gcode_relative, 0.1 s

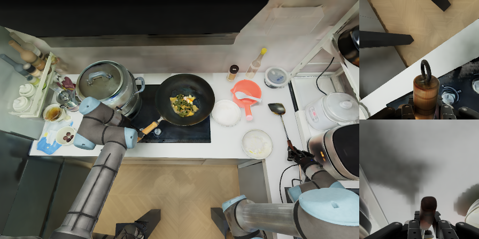R 427 -611 26, 71 0 -70, 1 100 0, 22. L 509 196 154, -16 -49 -86, 55 67 -49, 33. Camera 268 -17 1007, 35 2 -94, -3 -100 -4

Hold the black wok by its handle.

T1 G91 G1 X0.9 Y2.8 Z26.7 A0.1 B5.4 C0.0 S0.1
T2 G91 G1 X0.0 Y0.0 Z0.0 A0.0 B0.0 C0.0 S0.2
